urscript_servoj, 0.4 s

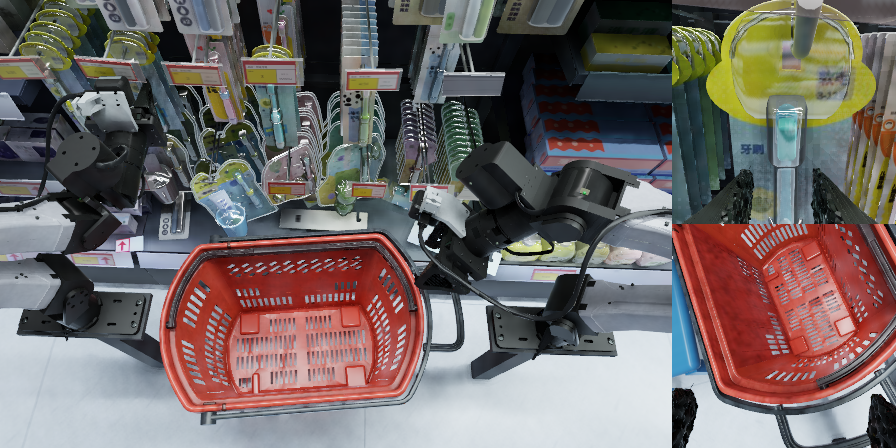R joints 62 55 45 -51 -20 -1, 60 -166 568, -9 57 -82, 91 -30 -30, 82. L joints -38 63 12 58 -41 4, 305 298 652, 100 3 9, 3 -100 2, 32. Camera -206 -25 1222, 45 0 -90, 3 -100 2
servoj([1.0739, 0.9593, 0.7802, -0.8817, -0.3547, -0.0126]) # right
rq_move(33) # right
servoj([-0.6656, 1.0917, 0.2126, 1.0147, -0.7088, 0.0761]) # left
rq_move(169) # left

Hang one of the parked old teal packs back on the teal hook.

rq_move(34) # right
servoj([-0.8361, 0.8014, 0.1479, 0.6837, -0.8499, 0.0335]) # left
rq_move(167) # left
